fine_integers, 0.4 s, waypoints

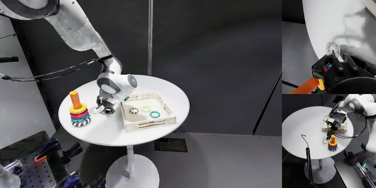R 488 207 24, -24 67 -70, 23 -66 -71, 30. Camera 183 -488 530, 60 64 -49, 72 -69 -1
48828,20725,2372,-23237,-3927,1666,2991

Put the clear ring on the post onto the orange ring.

48705,20476,2080,-23284,-3954,1683,2536
